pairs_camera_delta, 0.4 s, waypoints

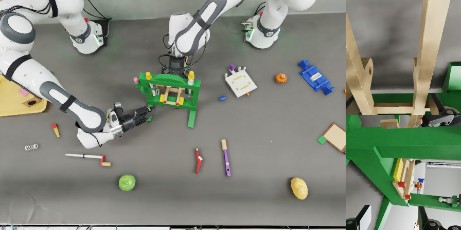R -98 -18 1019, 85 -38 37, 19 -43 -88, 60. L 14 -156 1085, -4 75 66, 99 13 -8, 85. Camera 1061, -4 -32 -95

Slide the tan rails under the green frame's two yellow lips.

R: position x=+0 y=+0 z=+1 rotation rx=+0.4 ry=-0.2 rz=-0.4 grip=+1 | L: position x=-7 y=+25 z=+0 rotation rx=+0.9 ry=+1.1 rz=+0.4 grip=+1
